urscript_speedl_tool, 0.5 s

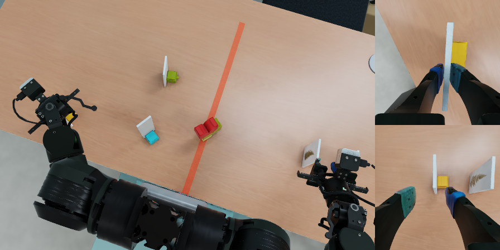R 354 877 137, 13 72 68, 97 4 -23, 34. L -376 930 297, -35 89 28, 69 4 73, 5. Camera 1050, 0 96 27, 100 0 0

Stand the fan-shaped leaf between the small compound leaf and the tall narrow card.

speedl(in_tool([0.000, 0.000, 0.000, 0.00, 0.00, 0.00]), a=5) # right
rq_move(160) # right
speedl(in_tool([0.001, 0.009, -0.016, -0.01, -0.01, 0.03]), a=5) # left
rq_move(255) # left
